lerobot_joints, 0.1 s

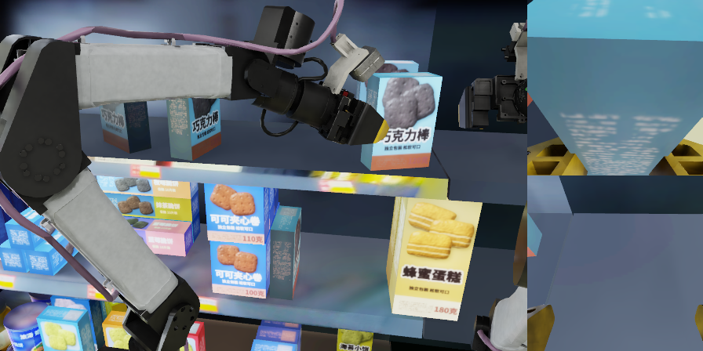R joints -17 52 65 -48 -16 -11, 274 -248 319, 84 3 -55, 4 -100 0, 94. L joints -35 63 58 -20 31 13, 234 -55 311, 34 -87 -36, -93 -37 1, 34. Camera -401 4 487, 91 15 -38, 16 -99 0
{"right_j1.pos": -17.3, "right_j2.pos": 51.9, "right_j3.pos": 64.9, "right_j4.pos": -47.8, "right_j5.pos": -16.1, "right_j6.pos": -11.2, "right_grip.pos": 100, "left_j1.pos": -34.5, "left_j2.pos": 62.9, "left_j3.pos": 57.6, "left_j4.pos": -20.0, "left_j5.pos": 31.4, "left_j6.pos": 13.3, "left_grip.pos": 36}

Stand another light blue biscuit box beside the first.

{"right_j1.pos": -17.3, "right_j2.pos": 51.9, "right_j3.pos": 64.9, "right_j4.pos": -47.8, "right_j5.pos": -16.1, "right_j6.pos": -11.2, "right_grip.pos": 100, "left_j1.pos": -37.0, "left_j2.pos": 60.6, "left_j3.pos": 60.3, "left_j4.pos": -24.4, "left_j5.pos": 25.6, "left_j6.pos": 10.1, "left_grip.pos": 25}
